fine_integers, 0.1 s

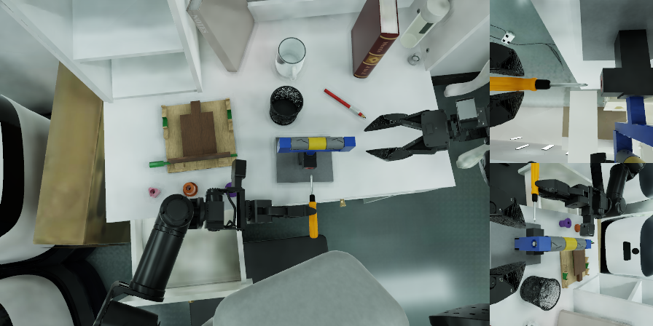R 389 -273 202, 8 86 -50, 100 -9 0, 47. L 243 -133 88, -8 -96 -26, -2 -26 97, 20. Camera 201 41 1003, 20 -2 -98, -10 -99 0
38877,-27313,20244,-16642,-15290,-9635,4713,24300,-13288,8764,18296,-788,-563,1979

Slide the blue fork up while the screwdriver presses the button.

38894,-27315,20263,-16650,-15295,-9654,4632,24499,-13206,8814,18309,-786,-526,0
